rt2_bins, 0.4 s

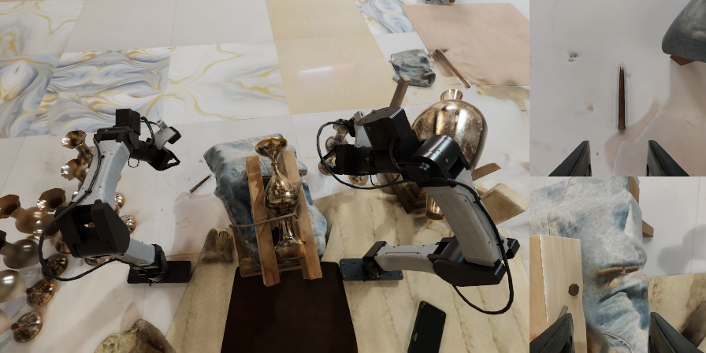R 189 -165 390, 47 49 -73, 23 -87 -44, 45. L 324 307 206, 35 -41 -84, -66 -75 9, 33. Camera -183 14 942, 51 -1 -86, -1 -100 1

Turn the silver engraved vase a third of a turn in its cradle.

0 114 166 142 148 129 137 140 128 127 128 128 128 128 173
